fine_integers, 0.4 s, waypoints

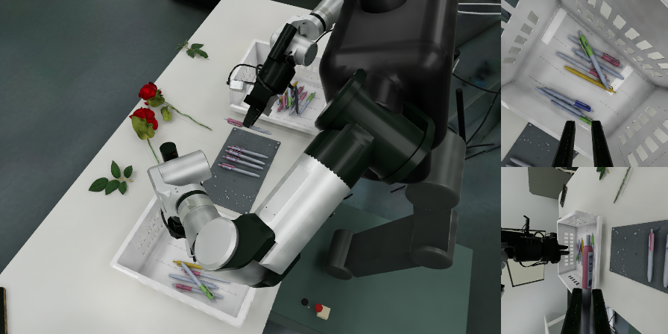R 269 -2 234, 24 78 -58, -2 -59 -81, 9. L 297 313 137, -9 12 -99, 82 57 0, 18. Camera 38 609 1007, 19 -52 -84, -94 -35 0
26916,-168,23392,-21888,1631,-2537,948,29748,31267,13663,-13904,-26671,-982,1799

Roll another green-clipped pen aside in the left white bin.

26918,-169,23392,-21868,1618,-2548,0,32433,35642,7260,-9058,-27417,-1076,1772
